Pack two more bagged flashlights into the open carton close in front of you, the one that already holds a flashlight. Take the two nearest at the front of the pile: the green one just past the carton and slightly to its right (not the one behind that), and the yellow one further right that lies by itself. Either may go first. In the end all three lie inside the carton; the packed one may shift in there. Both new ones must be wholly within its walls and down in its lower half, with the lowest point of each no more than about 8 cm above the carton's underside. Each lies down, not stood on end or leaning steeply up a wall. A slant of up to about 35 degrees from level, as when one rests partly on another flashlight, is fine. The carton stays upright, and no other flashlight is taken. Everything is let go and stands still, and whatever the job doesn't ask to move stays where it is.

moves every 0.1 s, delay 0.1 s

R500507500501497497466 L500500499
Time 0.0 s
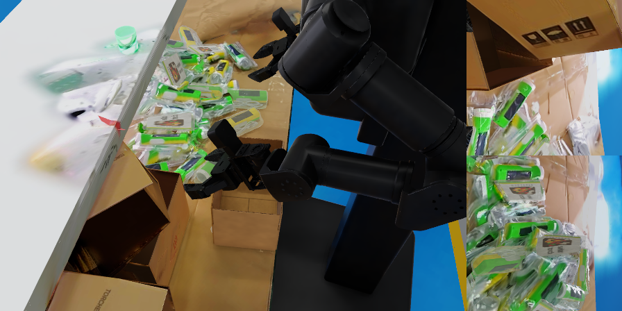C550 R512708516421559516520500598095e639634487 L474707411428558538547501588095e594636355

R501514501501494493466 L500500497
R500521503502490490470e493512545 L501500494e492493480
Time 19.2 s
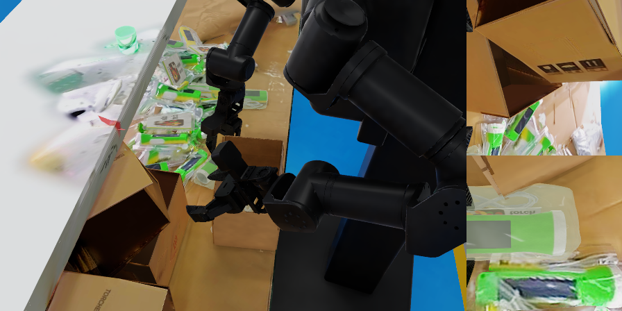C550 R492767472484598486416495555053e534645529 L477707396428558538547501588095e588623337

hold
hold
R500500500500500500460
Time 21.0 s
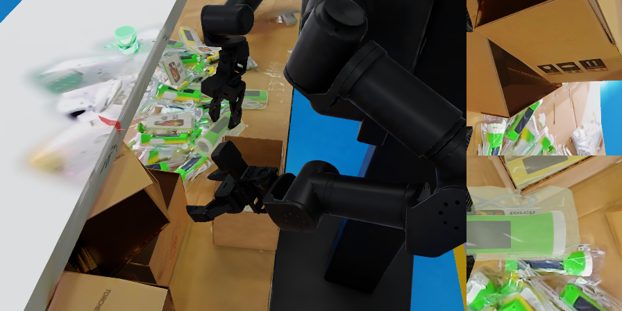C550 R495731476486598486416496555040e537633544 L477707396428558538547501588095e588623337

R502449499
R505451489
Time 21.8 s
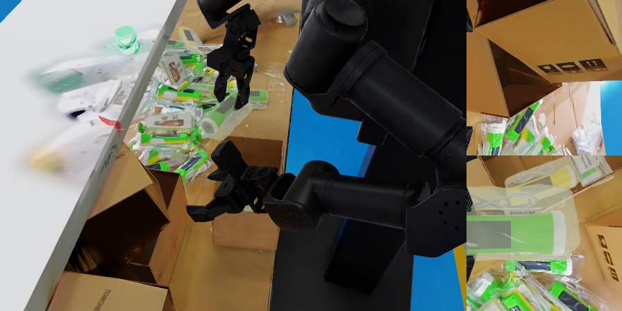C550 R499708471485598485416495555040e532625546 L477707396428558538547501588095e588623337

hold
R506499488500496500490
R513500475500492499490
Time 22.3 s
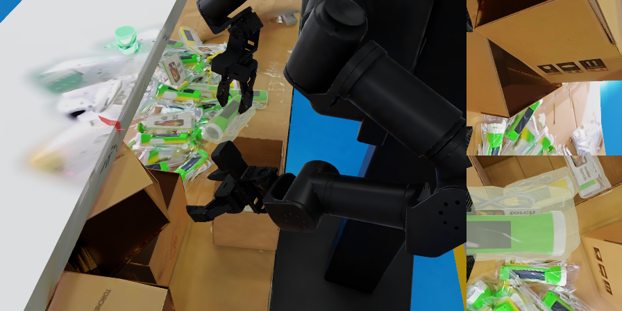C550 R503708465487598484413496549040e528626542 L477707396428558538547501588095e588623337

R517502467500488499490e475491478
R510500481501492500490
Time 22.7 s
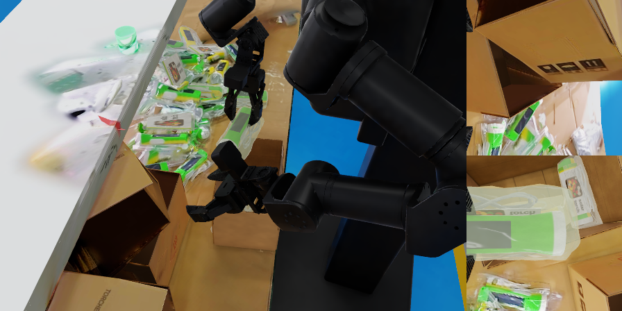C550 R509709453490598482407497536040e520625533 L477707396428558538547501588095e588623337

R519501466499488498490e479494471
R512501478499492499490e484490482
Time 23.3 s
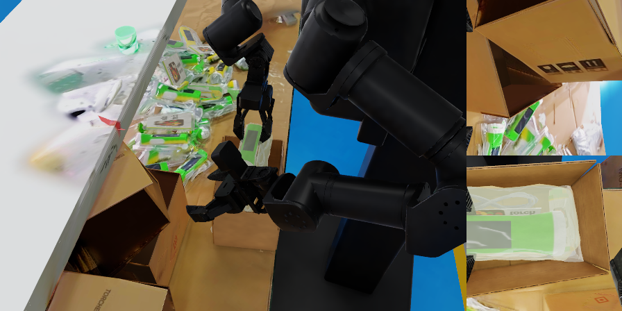C550 R516712439495598480402499519040e514626522 L477707396428558538547501588095e588623337

R508533492
R508533497500499498490e505513494
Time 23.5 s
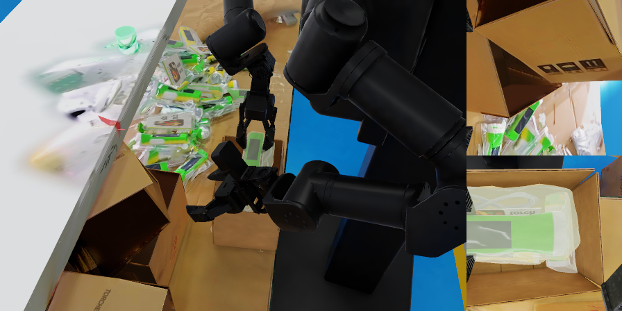C550 R517717435495598479401499516040e514628518 L477707396428558538547501588095e588623337

R507533498e506512495
R504535501
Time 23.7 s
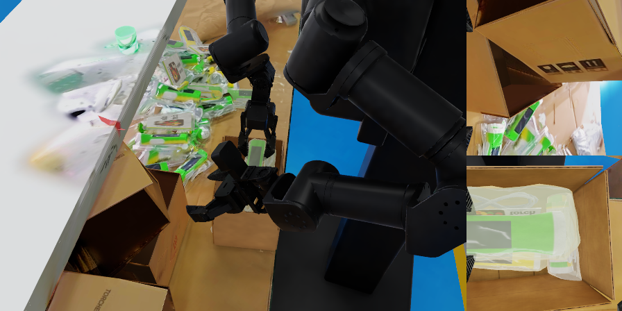C550 R518724435497598479401500515040e515631517 L477707396428558538547501588095e588623337

R505534502
R506534502
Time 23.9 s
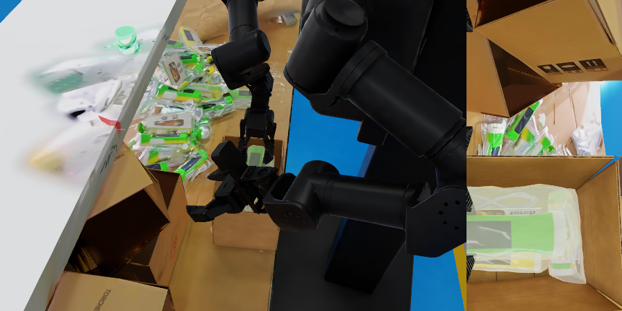C550 R519733435497598479401500515040e517634516 L477707396428558538547501588095e588623337

R504535501e514520496
R505533502e515521496
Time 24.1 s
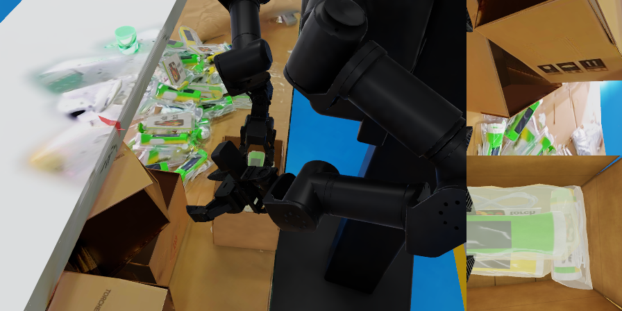C550 R518739435496598479401499514040e519637516 L477707396428558538547501588095e588623337

R508534501
R505534501
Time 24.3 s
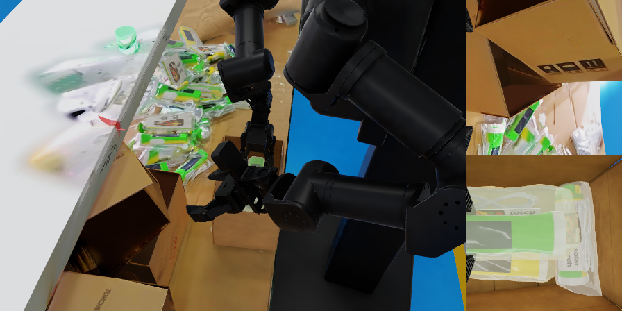C550 R519744435497598479401500515040e521640515 L477707396428558538547501588095e588623337

R505530502
R504519501e512514497
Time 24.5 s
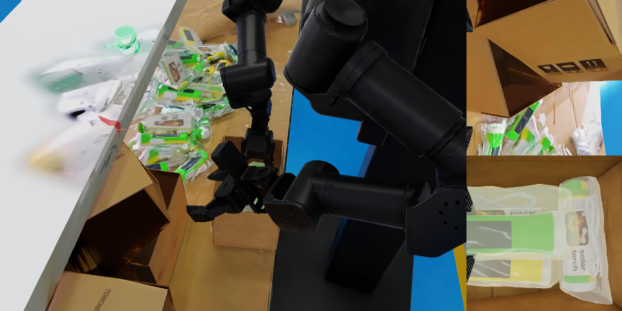C550 R519751436497598479401500515040e522642514 L477707396428558538547501588095e588623337

R503516500e514515498
R505516500
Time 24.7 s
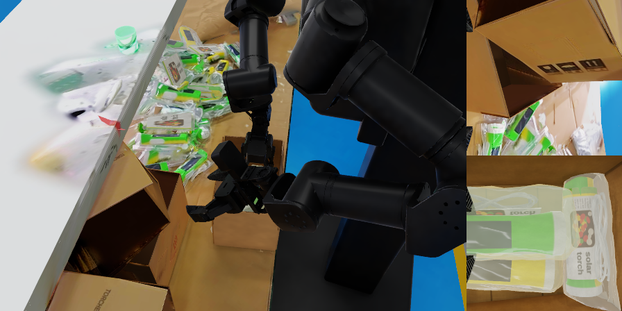C550 R520754436497598479401500514040e524644513 L477707396428558538547501588095e588623337

R504515501
R502512501
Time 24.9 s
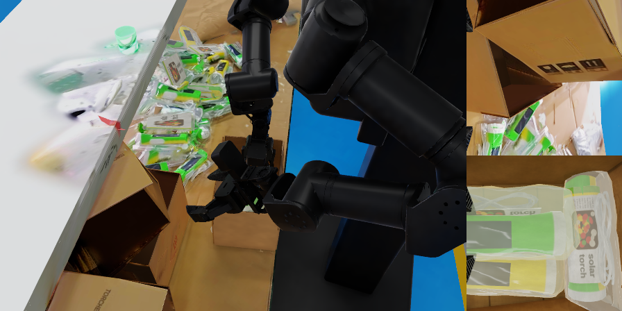C550 R520757436497598479401500515040e526646513 L477707396428558538547501588095e588623337

R502509500
R502508500e510509499
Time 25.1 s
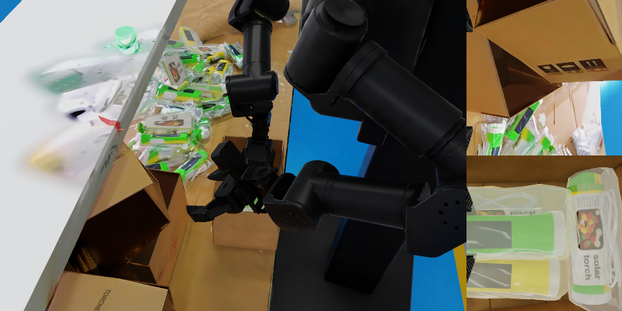C550 R520760436497598479401500515040e527647512 L477707396428558538547501588095e588623337

R502508500e512511499
R504509500
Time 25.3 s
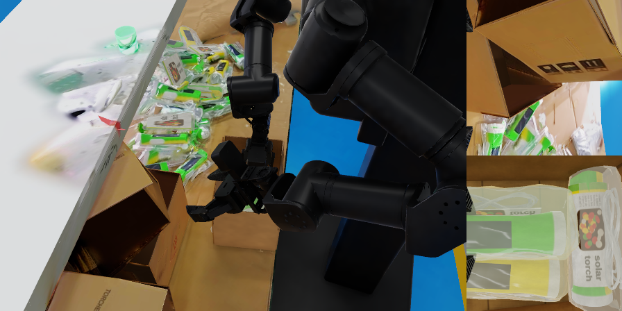C550 R520761436497598479401500514040e528648512 L477707396428558538547501588095e588623337

R501509501
R498506503
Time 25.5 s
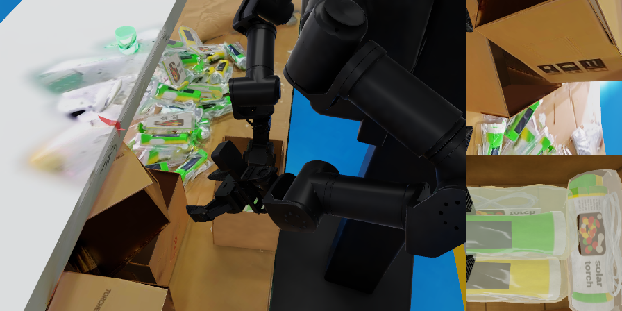C550 R522762435498598479401502514040e529650512 L477707396428558538547501588095e588623337

R496504504
R496503504
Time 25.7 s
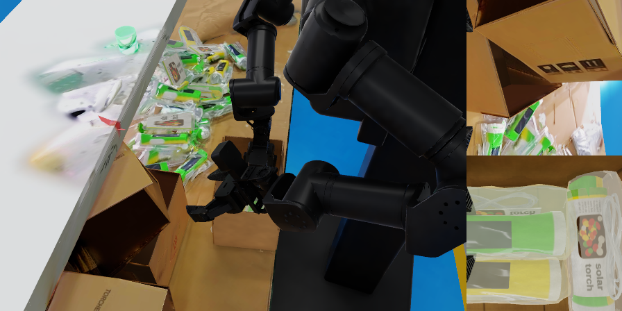C550 R522762435499598478401502514040e530650511 L477707396428558538547501588095e588623337

R496503504
R496502504
R496502504
R496503504
R496503504
R496502504501500502515
R496501504501500502515
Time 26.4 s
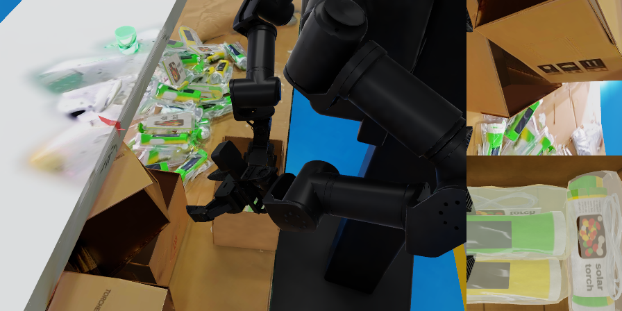C550 R522763435499598478401502514040e530650511 L477707396428558538547501588095e588623337

R495488504501500501513
R494476505501501501506
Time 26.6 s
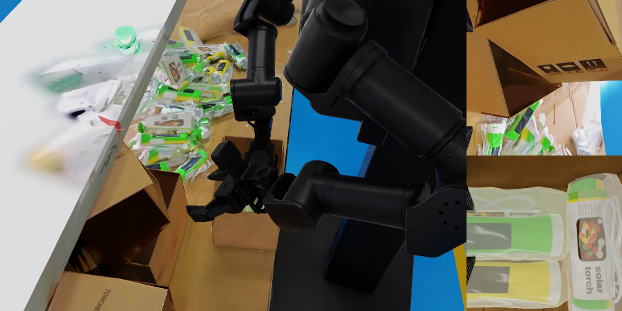C550 R522762435498598479401501514049e530650512 L477707396428558538547501588095e588623337

R493460502e502497513
R494451500e502497513
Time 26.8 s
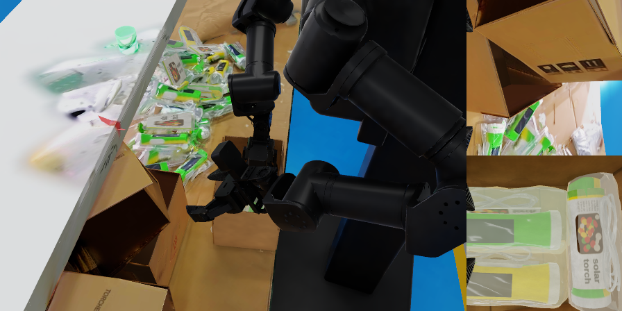C550 R521756436498598480401501515053e529649514 L477707396428558538547501588095e588623337

R493446497
R493446498
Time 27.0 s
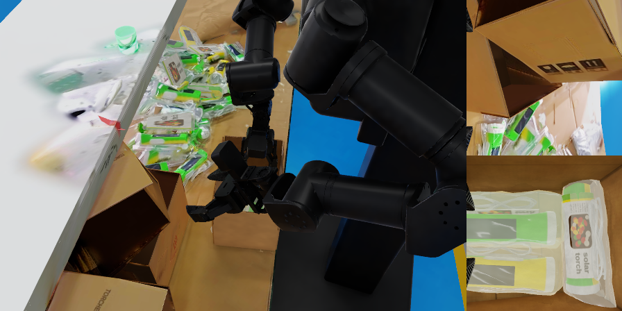C550 R521746436498598480401501515053e529648516 L477707396428558538547501588095e588623337

R489446499
R490446499
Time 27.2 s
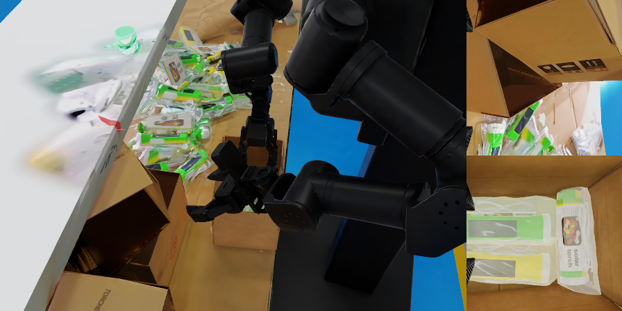C550 R519735437498598480401501515053e529647517 L477707396428558538547501588095e588623337

R491447498e479480499
R490446498
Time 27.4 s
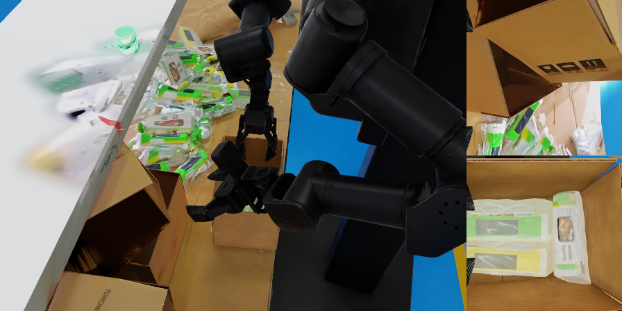C550 R519725436499598480401502515053e527645517 L477707396428558538547501588095e588623337

R485457502
R487469501e477470502
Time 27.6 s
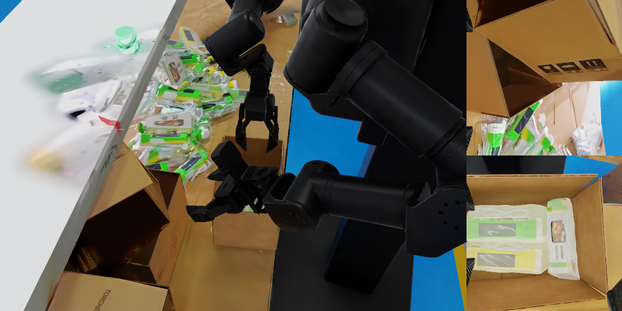C550 R518714436499598479401502515053e522640517 L477707396428558538547501588095e588623337

R494485501e484478502
R492495504502499503500
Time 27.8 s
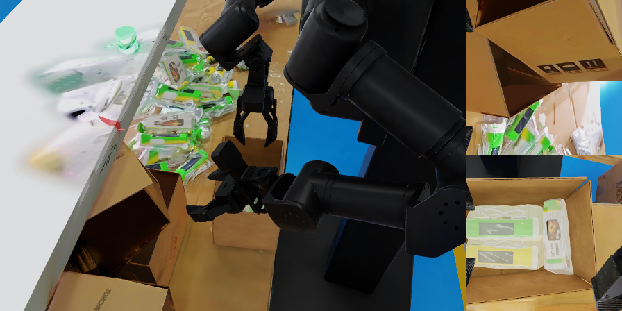C550 R517709436498598479401502515053e518636517 L477707396428558538547501588095e588623337

R499500502
hold
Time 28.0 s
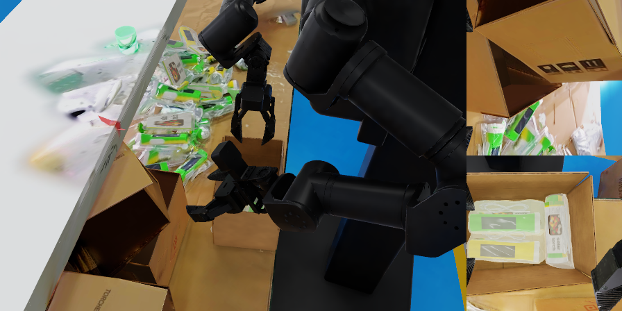C550 R516709436497598480401500515053e517634517 L477707396428558538547501588095e588623337

hold
hold
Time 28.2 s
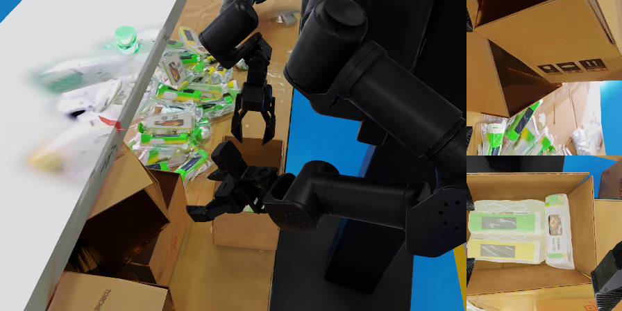C550 R516709436497598480401500515053e517634517 L477707396428558538547501588095e588623337

hold
hold
